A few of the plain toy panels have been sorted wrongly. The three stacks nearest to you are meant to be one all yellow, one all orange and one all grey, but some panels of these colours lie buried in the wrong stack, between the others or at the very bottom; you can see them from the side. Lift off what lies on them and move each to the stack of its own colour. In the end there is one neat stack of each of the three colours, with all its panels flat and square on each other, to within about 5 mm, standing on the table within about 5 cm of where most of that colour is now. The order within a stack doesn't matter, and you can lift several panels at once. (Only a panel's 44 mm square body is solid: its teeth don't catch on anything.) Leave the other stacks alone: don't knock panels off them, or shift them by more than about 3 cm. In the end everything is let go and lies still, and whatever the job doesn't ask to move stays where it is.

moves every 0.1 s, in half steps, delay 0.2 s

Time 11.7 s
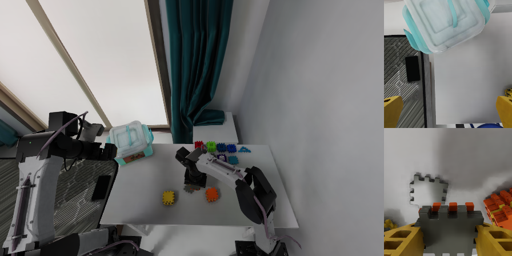C548 R505693327500600500599500483044 L410632335500587550600503495094

R558482467501464502500
R550490474504468502500
R544494476504472502500
R526488488506478505500
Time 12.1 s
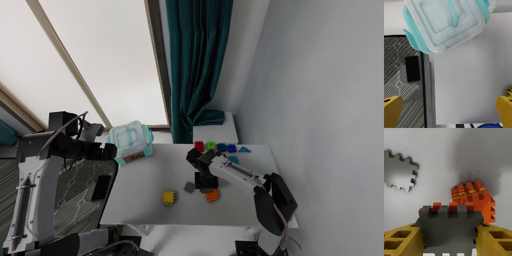C548 R516690321502600498600498501044 L410632335500587550600503495094

R519488492506480505500
R515490496506482505500
R514490495506484505500
R512490496506486505500
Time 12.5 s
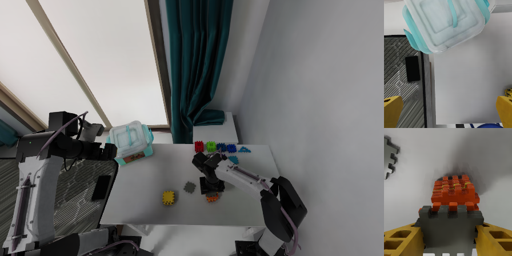C548 R522693318502600497599498512044 L410632335500587550600503495094

R509484498506490505500
R503486500506494505500
R498490504506496505500
R498496504506498505500
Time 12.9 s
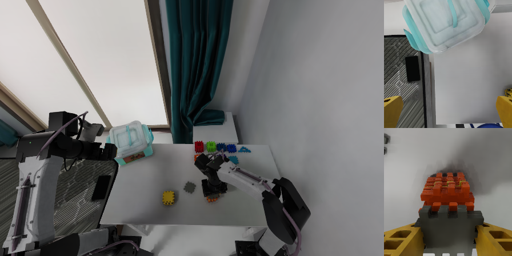C548 R524694317503600496598498518044 L410632335500587550600503495094

R498494504506498505500
R500490500505498504500
R498486501505500504500
R497484502505500504500
